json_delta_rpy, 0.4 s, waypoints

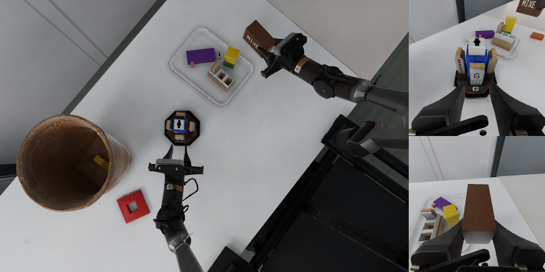R 399 -334 153, 86 -13 -50, -15 -99 0, 41. L 410 80 97, 51 -70 -50, -81 -59 0, 42. Camera 335 44 938, 5 -6 -100, -77 -64 0

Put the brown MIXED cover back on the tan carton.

{"right": {"position": {"x": -13.9, "y": 20.8, "z": 4.3}, "rotation": {"roll": -0.2, "pitch": -0.1, "yaw": 4.7}, "grip": 0.00}, "left": {"position": {"x": -0.2, "y": -0.1, "z": -0.1}, "rotation": {"roll": 0.0, "pitch": 0.0, "yaw": -0.1}, "grip": 0.43}}
